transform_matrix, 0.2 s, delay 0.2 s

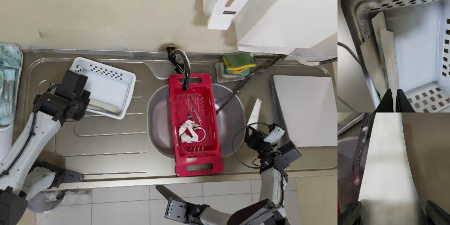R 391 -422 83, 73 18 -66, -2 -96 -27, 61. L 284 251 122, 31 -2 -95, 94 -9 31, 7. Camera 134 49 979, 23 -12 -97, 27 -94 18
right matrix: 0.686 -0.019 0.727 0.391 -0.212 -0.961 0.175 -0.422 0.696 -0.274 -0.664 0.083; gripper: 0.061
left matrix: 0.094 0.945 0.313 0.284 0.995 -0.093 -0.019 0.251 0.011 0.314 -0.949 0.122; gripper: 0.007

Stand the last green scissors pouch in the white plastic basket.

right matrix: 0.614 -0.019 0.789 0.368 -0.277 -0.941 0.193 -0.371 0.739 -0.337 -0.583 0.107; gripper: 0.054
left matrix: 0.296 0.890 0.347 0.283 0.955 -0.284 -0.086 0.236 0.022 0.357 -0.934 0.140; gripper: 0.006
